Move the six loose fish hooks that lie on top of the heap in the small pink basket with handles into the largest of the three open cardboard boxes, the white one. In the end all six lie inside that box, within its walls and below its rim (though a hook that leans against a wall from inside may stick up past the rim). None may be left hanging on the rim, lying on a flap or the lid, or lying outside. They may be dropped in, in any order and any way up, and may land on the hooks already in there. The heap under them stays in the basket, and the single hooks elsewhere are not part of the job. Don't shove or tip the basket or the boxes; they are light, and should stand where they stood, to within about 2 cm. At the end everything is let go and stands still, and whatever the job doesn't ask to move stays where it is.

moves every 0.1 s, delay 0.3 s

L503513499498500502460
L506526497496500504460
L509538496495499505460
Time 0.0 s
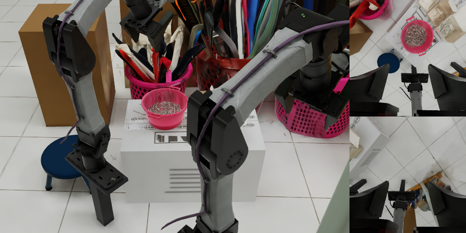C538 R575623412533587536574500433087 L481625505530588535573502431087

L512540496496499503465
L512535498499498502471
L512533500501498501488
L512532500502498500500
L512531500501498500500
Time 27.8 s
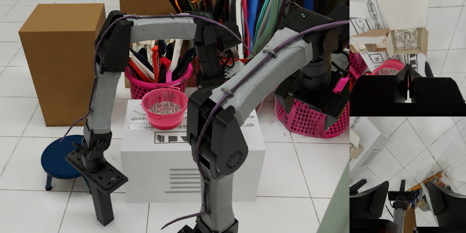C538 R575623412533587536574500433087 L527665482527596499494500400001

L509538508501485500500
L509531507501489500500
L507529506501489500500
L506527505501490500500
L504527505501490501500
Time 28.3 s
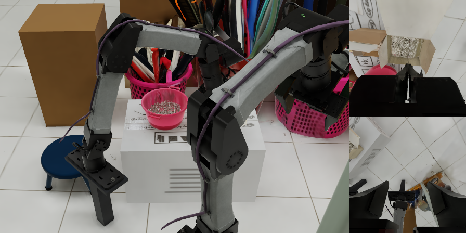C538 R575623412533587536574500433087 L529677481526597503512500401001

L504526505501490501500
L504526504501490501500
L502527504500490502500
L502526504500491502500
L502523504500493502500
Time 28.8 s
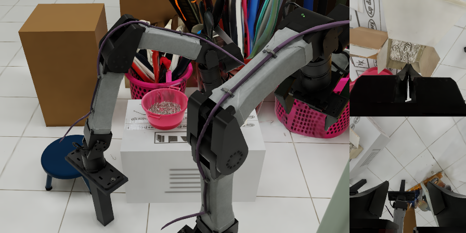C538 R575623412533587536574500433087 L530681482527596506522500402001

L501520504501495502500
L501518504501497502500
L501518503501497502500
L500517503500497502500
L500517503500497503500
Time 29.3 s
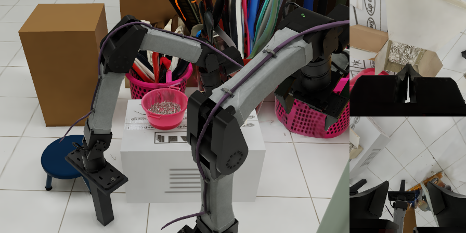C538 R575623412533587536574500433087 L531684482526596507528500404001

L500515503500498503500
L500509502
L500503502
hold
hold
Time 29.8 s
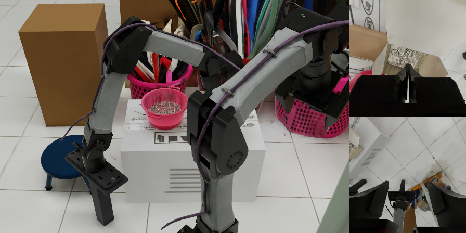C538 R575623412533587536574500433087 L531687482524597508529500404001

hold
hold
L499491500500493499514
L499483500499485498510
L499468500499479497508
L500453501499476496500
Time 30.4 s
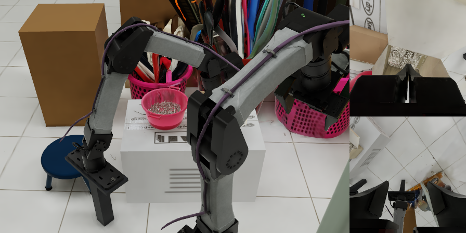C538 R575623412533587536574500433087 L531688483524597509530501405001

L499435504500474494500
L495424506501473493500
L481433513501474494500
L468447518500476496500
L463465520499479498500
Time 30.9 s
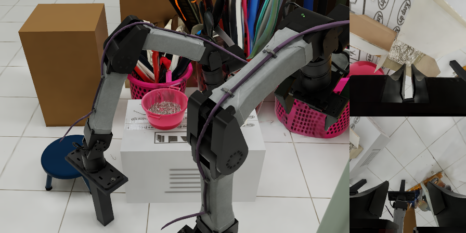C538 R575623412533587536574500433087 L532680483524596513552499415011

L462476523500481499500
L461483523500482498500
L463488520500484498500
L462491523501483497500
L464493524502483496500
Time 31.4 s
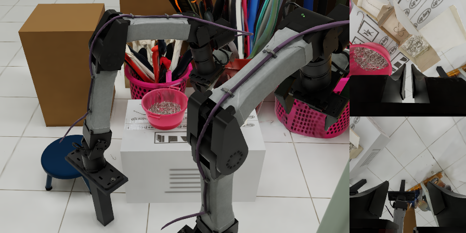C538 R575623412533587536574500433087 L524666491524595520573496432011

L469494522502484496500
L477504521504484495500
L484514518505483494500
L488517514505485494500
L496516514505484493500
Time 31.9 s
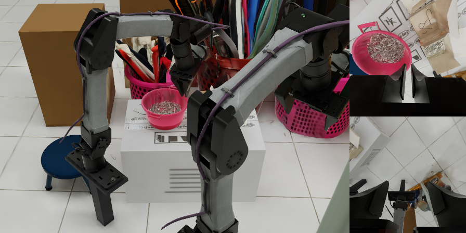C538 R575623412533587536574500433087 L509668500518596523587496450011

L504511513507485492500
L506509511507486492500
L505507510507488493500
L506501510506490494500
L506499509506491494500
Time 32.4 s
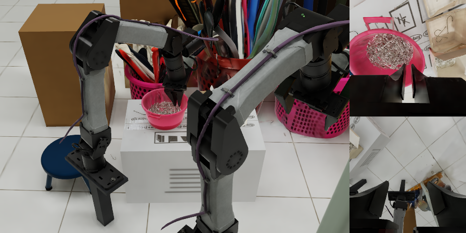C538 R575623412533587536574500433087 L504680502514596526594496467011

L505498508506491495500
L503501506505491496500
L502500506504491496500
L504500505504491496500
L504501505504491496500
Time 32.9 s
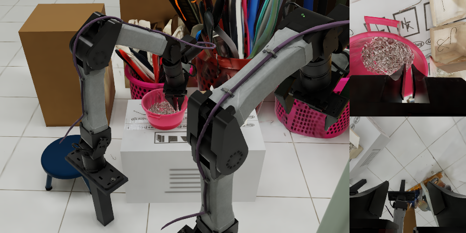C538 R575623412533587536574500433087 L504685503513594531597494479011

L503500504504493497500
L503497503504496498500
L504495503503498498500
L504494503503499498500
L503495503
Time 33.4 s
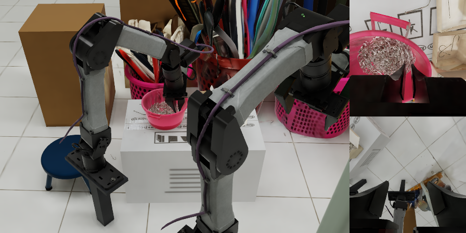C538 R575623412533587536574500433087 L504688504511593534599492488011

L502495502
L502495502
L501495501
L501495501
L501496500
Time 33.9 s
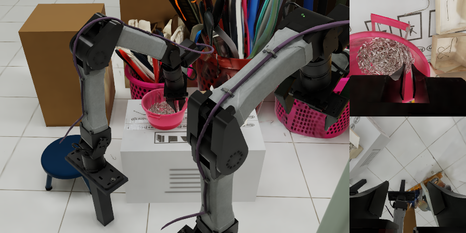C538 R575623412533587536574500433087 L504687504512593535599492490011

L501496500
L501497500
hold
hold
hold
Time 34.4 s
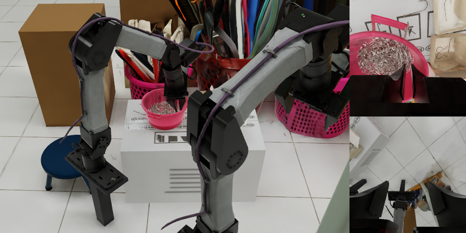C538 R575623412533587536574500433087 L505686505512592536599491489011

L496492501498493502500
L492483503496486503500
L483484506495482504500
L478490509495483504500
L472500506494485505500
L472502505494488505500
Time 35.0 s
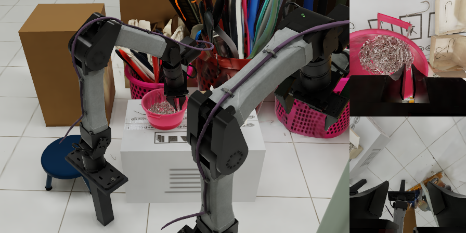C538 R575623412533587536574500433087 L505684505510593537599491495011

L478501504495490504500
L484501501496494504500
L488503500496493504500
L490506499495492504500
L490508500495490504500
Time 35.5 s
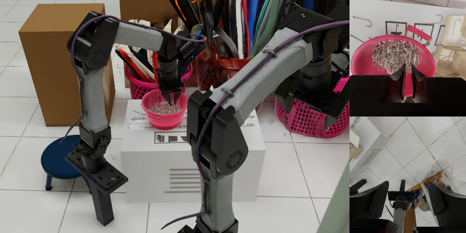C538 R575623412533587536574500433087 L498683508503594535599492511011

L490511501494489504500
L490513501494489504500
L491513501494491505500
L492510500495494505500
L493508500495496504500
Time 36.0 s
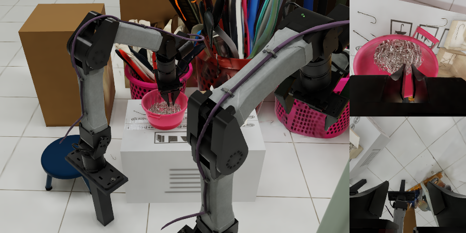C538 R575623412533587536574500433087 L497683508500594533598493520011

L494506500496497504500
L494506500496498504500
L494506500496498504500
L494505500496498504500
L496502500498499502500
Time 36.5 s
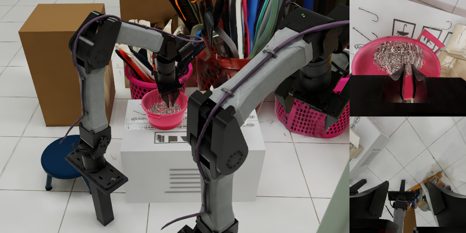C538 R575623412533587536574500433087 L496685508498595532597494525011

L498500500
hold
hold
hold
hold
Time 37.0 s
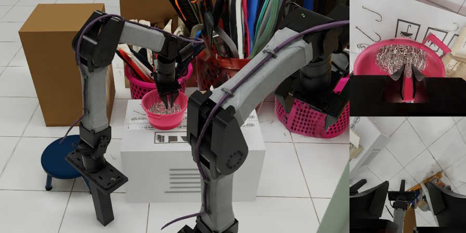C538 R575623412533587536574500433087 L495686508494596528596498527011

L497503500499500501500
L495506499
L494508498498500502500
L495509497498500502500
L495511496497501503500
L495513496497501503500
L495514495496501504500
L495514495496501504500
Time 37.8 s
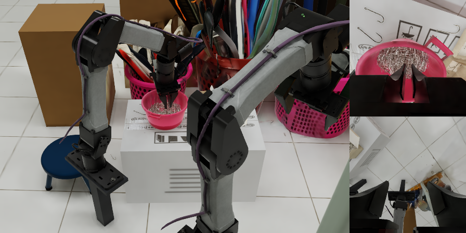C538 R575623412533587536574500433087 L494687509494596528596498528011

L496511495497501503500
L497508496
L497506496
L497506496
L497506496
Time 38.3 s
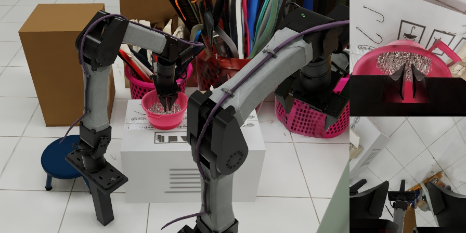C538 R575623412533587536574500433087 L493689508491596525596501528011

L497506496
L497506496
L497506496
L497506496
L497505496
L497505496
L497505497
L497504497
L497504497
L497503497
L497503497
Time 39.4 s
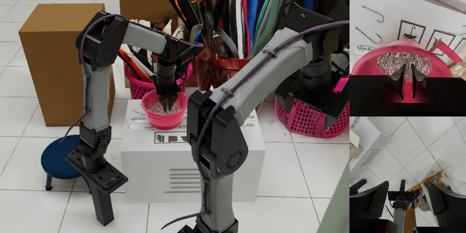C538 R575623412533587536574500433087 L493690508491596526596501528011

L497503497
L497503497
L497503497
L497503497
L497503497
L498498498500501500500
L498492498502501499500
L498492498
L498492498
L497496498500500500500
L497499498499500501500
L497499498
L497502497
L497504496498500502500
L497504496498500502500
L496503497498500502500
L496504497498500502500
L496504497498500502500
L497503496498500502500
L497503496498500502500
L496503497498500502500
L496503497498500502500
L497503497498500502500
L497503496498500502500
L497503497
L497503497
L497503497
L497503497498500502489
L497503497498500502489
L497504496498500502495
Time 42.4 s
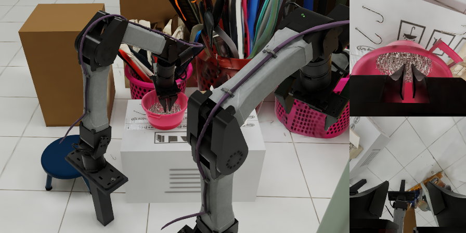C538 R575623412533587536574500433087 L493690508492596526596500528011

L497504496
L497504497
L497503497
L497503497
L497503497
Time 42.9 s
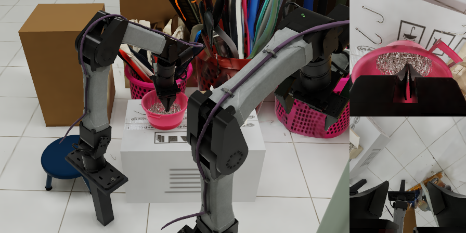C538 R575623412533587536574500433087 L493690508492596526596501528002

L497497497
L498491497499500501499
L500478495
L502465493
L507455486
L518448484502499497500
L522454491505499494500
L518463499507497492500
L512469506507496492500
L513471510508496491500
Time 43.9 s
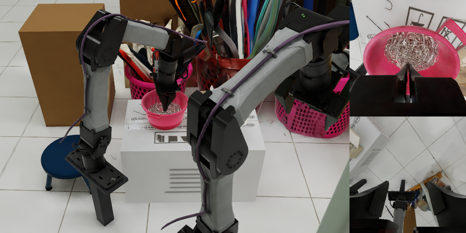C538 R575623412533587536574500433087 L492684502485597520596510525002

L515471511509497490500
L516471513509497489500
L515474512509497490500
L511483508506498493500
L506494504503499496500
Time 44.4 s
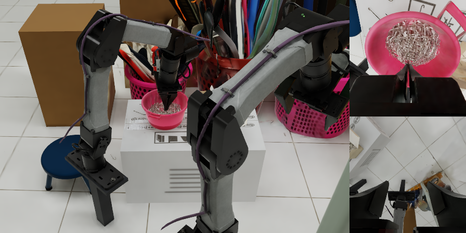C538 R575623412533587536574500433087 L493681500484597519596511526002

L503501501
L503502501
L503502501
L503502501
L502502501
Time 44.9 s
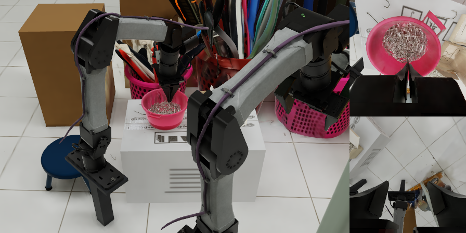C538 R575623412533587536574500433087 L495675502490596525596503528002

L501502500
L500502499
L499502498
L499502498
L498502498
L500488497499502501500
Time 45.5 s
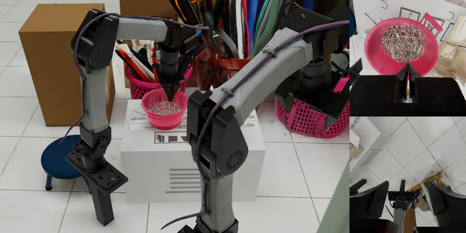C538 R575623412533587536574500433087 L496675503491596526596501528002

L502473496499503501500
L518461489499505500500
L532455480499505501500
L536471472498505502500
L533492470495502506500
L526507472494499508500
L515508483496497507500
L518505485498498505500
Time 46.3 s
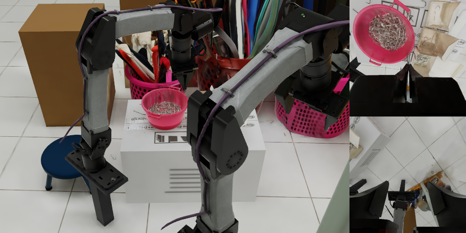C538 R575623412533587536574500433087 L509661498499595530598495519002

L522503484499498504500
L532503482499499504500
L523506486499499505500
L516518489499498505500
L512528491499498506500
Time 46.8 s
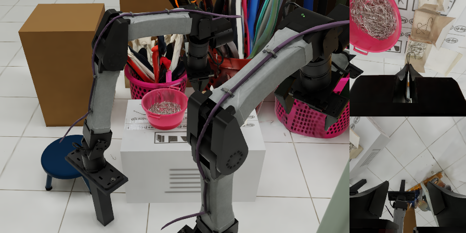C538 R575623412533587536574500433087 L519662490497596527598498517002

L515535491500499505500
L513545493500501505500
L508546498500501504500
L504542504
L505536506
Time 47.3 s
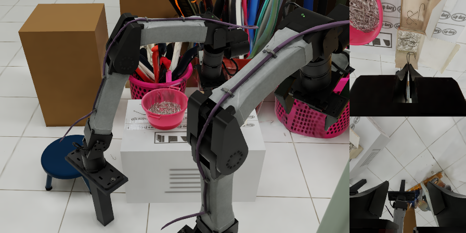C538 R575623412533587536574500433087 L529667483497596526599500514002

L505528506
L504526506501501501500
L502524506
L500523505501501503500
L500521505501501503500
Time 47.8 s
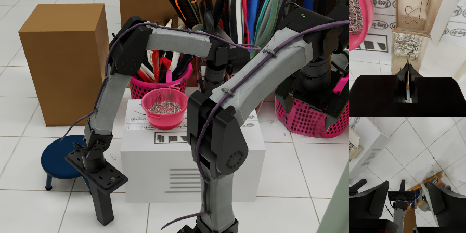C538 R575623412533587536574500433087 L530678482496597526599500513002

L500520505500502503500
L498522504500502504500
L497522504500502504500
L497520503500502505500
L497517503500501505500
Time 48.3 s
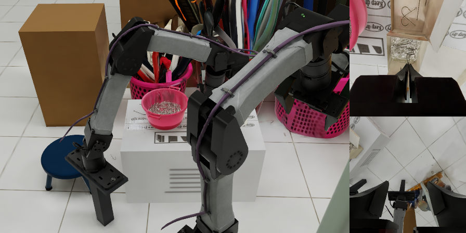C538 R575623412533587536574500433087 L531682482498596527599498513002

L498514504500501504500
L497512504500501504500
L497512503500501504500
L496512503500501505500
L496511503500501504500
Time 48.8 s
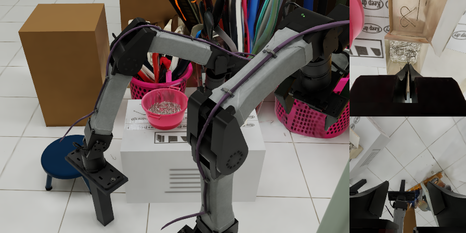C538 R575623412533587536574500433087 L531685482498596527599498512002

L497507503
L498501502
hold
hold
hold
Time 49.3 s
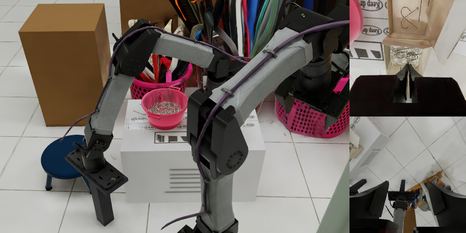C538 R575623412533587536574500433087 L531688482495596526599502510002

L500490500500501500514
L500480500500502500512
L500461500501504500510
L500444500501505499500
L489432506501505499500
L474428510501505500500
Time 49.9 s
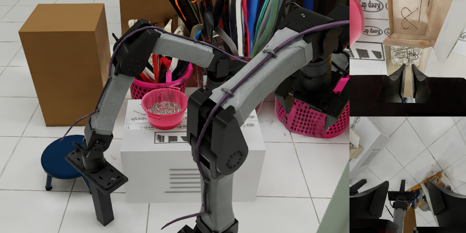C538 R575623412533587536574500433087 L531687483495596527600503509013

L460442516500505500500
L453457521500504500500
L451472521500504500500
L462484511499504501500
L467489510499506500500
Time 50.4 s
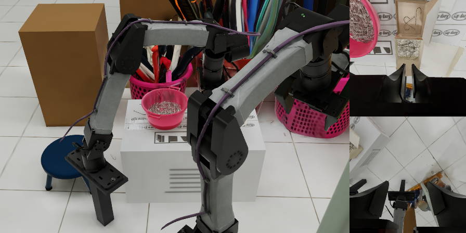C538 R575623412533587536574500433087 L527668488498596529600501503013

L468489513499506498500
L464488517500506496500
L475486516500504494500
L481495513501505492500
L484506512500507492500
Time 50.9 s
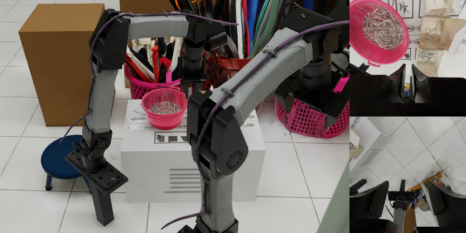C538 R575623412533587536574500433087 L513666495494596528600506500013

L480515512500507493500
L489519512501506492500
L502519508502506490500
L512517504503506489500
L515513504503505489500
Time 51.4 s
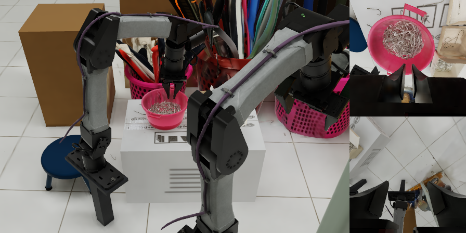C538 R575623412533587536574500433087 L496672502492596527600509498013

L515505504503504489500
L515502504502504490500
L514501502502503490500
L512502501501503491500
L511502499500503492500
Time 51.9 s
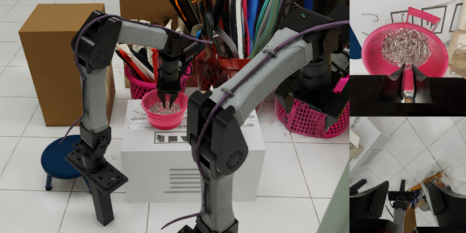C538 R575623412533587536574500433087 L495682503495596528599508493013

L511500500501503492500
L511500500501502492500
L510502500500502493500
L511499500500502493500
L511497500500502493500
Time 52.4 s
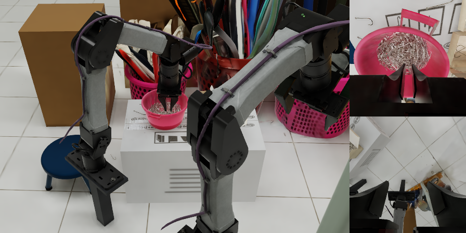C538 R575623412533587536574500433087 L495686504497596529599506491013

L510496499499501493500
L509496498499501494500
L509495498499501494500
L509495498499501494500
L507496498499501495500
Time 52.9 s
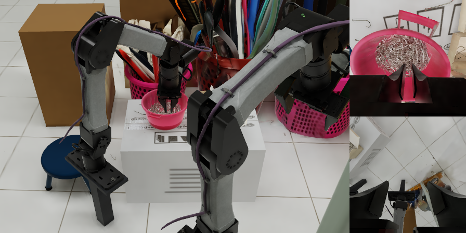C538 R575623412533587536574500433087 L496687504499595530599505490013

L505496499499500496500
L503496500500500497500
L502495501
L501496501
L500497501
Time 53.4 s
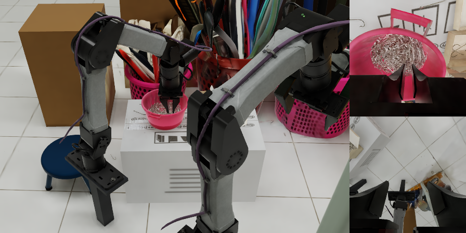C538 R575623412533587536574500433087 L498687503502596529599501489013

L499498501
hold
hold
hold
hold
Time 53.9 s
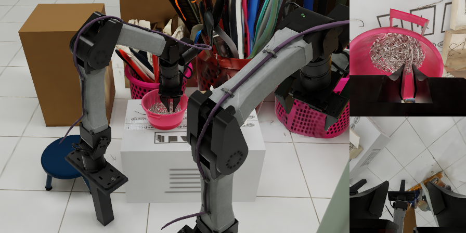C538 R575623412533587536574500433087 L498686503504596529599499489013

L499504500499500501500
L498507500499500502500
L497509500498499503500
L497512499497500503500
L497514499497500504500
L497516498496500505500
L497519497496500505500
L497517498496500505500
L498514498497500504500
L498512498497500503500
L498512498497500503500
L498512498497500503500
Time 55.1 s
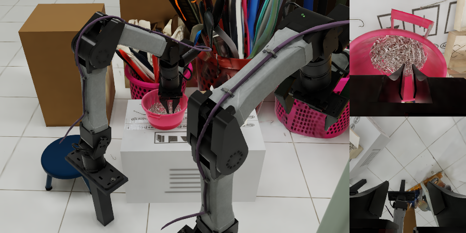C538 R575623412533587536574500433087 L497688503502596528599501489013

L498512499497500503500
L498510499498500503500
L499506499
L499505499
L499505499
L499505499
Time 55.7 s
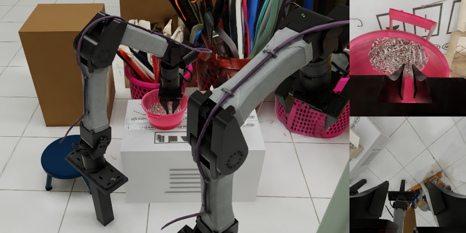C538 R575623412533587536574500433087 L497690503501596527599502489013

L499504499
L499504499
L499504499
L499504499
L499503499
L499503499
L499503499
L499503499
L499503499
L499503499
L499503499499500501487
L499503499499500501487
L498504498499500501493
L498505498
L498504498
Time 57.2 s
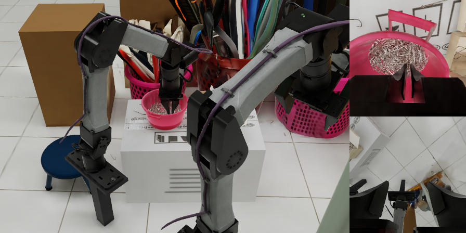C538 R575623412533587536574500433087 L498690503501596526599502489004

L498504498
L498504498
L498503498
L498498498
L498492498500500500500
L499480497
L499468496
L500456492
L501445488
L502450491502500498500
L502459492503500497500
L501469495503499497500
